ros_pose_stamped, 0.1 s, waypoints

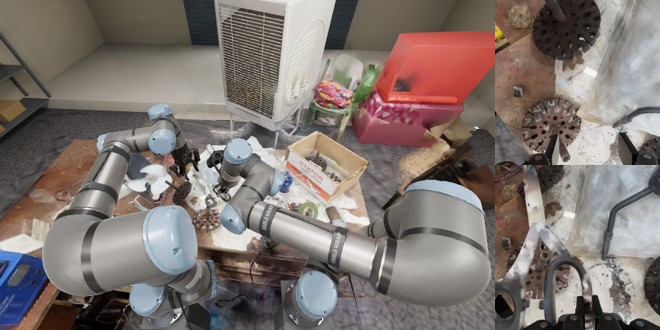R 359 44 239, 21 22 -95, 68 -73 -2, 10. L 448 202 231, -10 -17 -98, 81 -58 2, 58. Camera -126 -59 955, 65 2 -76, 1 -100 -1
right_pose: {position: {x: 0.3590, y: 0.0441, z: 0.2391}, orientation: {x: -0.920, y: -0.361, z: -0.140, w: 0.064}}
right_gripper: {position: 0.0098}
left_pose: {position: {x: 0.4476, y: 0.2023, z: 0.2308}, orientation: {x: 0.885, y: 0.455, z: -0.084, w: 0.053}}
left_gripper: {position: 0.0577}

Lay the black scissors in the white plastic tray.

right_pose: {position: {x: 0.3583, y: 0.0447, z: 0.2397}, orientation: {x: -0.919, y: -0.362, z: -0.141, w: 0.066}}
right_gripper: {position: 0.0000}
left_pose: {position: {x: 0.3947, y: 0.1434, z: 0.2448}, orientation: {x: 0.891, y: 0.438, z: -0.110, w: 0.052}}
left_gripper: {position: 0.0580}
